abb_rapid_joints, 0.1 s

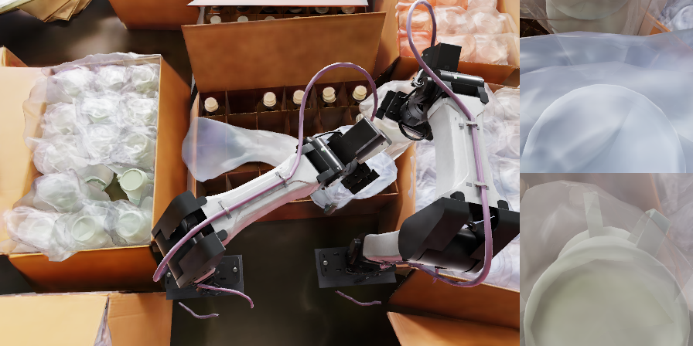R joints -17 87 81 -64 7 16, 319 -325 484, 29 -20 -93, -56 -83 0, 83. L joints -61 98 82 -36 -1 0, 224 -188 474, 30 -53 -79, -87 -49 -1, 83. Camera -15 48 1099, 34 -2 -94, -7 -100 -1
T_ROB_R: MoveAbsJ [-16.6,87.1,80.6,-63.6,6.5,16.4], vmax, fine, tool0;
T_ROB_R: g_MoveTo 83.5;
T_ROB_L: MoveAbsJ [-60.9,98.2,82.1,-36.5,-0.6,-0.1], vmax, fine, tool0;
T_ROB_L: g_MoveTo 83.5;

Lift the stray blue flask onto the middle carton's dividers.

T_ROB_R: MoveAbsJ [-16.3,86.6,79.0,-62.4,6.6,16.8], vmax, fine, tool0;
T_ROB_R: g_MoveTo 42.2;
T_ROB_L: MoveAbsJ [-60.9,97.0,81.4,-33.5,-0.1,-0.2], vmax, fine, tool0;
T_ROB_L: g_MoveTo 42.5;
